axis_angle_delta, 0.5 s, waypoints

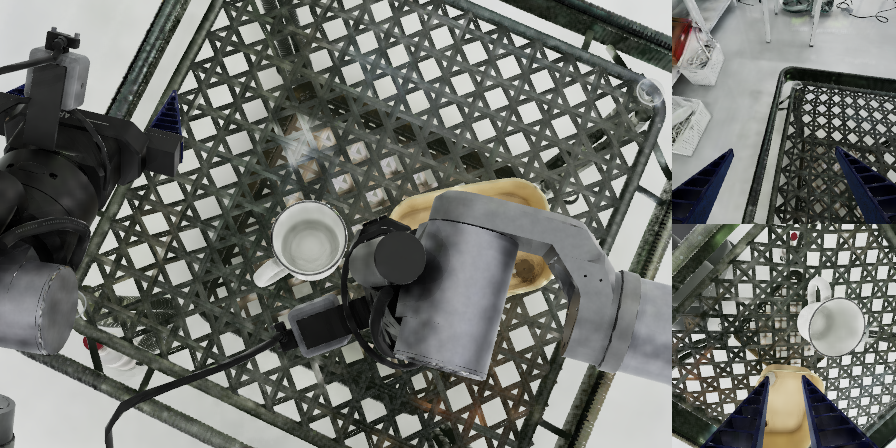R 287 -45 134, 5 23 -97, 87 46 15, 34. L 442 211 207, 81 -14 -57, -16 -99 2, 103. Camera 166 -16 1118, 18 2 -98, 9 -100 0

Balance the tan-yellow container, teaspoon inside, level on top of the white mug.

right position: 0.0 -11.8 -2.5; rotation: -0.56 -0.26 -0.78 16.5
